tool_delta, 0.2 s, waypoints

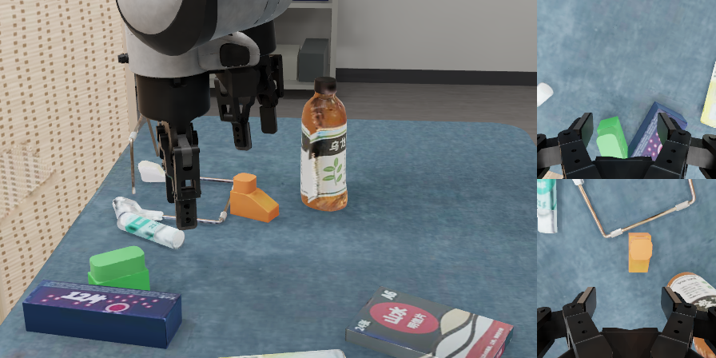R -16 347 999, 9 100 -3, 48 -1 88, 62. L -97 359 790, 1 100 2, 26 2 -97, 61. Camera 481, 0 38 92, 100 0 0

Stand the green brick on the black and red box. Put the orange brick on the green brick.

R522518531501499499499 L465488500498498484499
